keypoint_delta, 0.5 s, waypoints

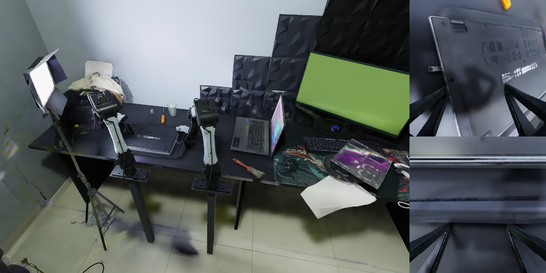R -94 943 1082, -26 96 6, 18 -1 98, 98. L -507 921 1145, 51 80 32, 84 -39 -37, 98. Camera 959, 0 64 77, 100 0 0

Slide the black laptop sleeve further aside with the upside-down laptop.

R497500500499500495499500505 L545491492503495499505499500
